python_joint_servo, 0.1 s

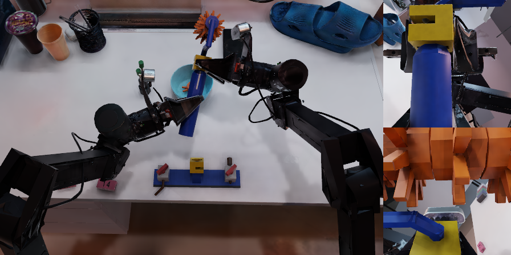R joints 16 132 92 72 -65 87, 475 17 249, 6 98 21, 52 15 -84, 34. L joints -22 110 51 68 42 -62, 411 24 210, 45 -89 12, -52 -15 84, 31. Camera 17 -3 843, 46 5 -89, 5 -100 -3
right.servo_j([0.280, 2.309, 1.603, 1.265, -1.137, 1.518])
right.gripper.move(0.034)
left.servo_j([-0.386, 1.915, 0.886, 1.193, 0.729, -1.089])
left.gripper.move(0.031)

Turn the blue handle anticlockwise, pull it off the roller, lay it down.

right.servo_j([0.277, 2.315, 1.607, 1.274, -1.107, 1.527])
right.gripper.move(0.023)
left.servo_j([-0.383, 1.917, 0.854, 1.231, 0.738, -1.102])
left.gripper.move(0.021)
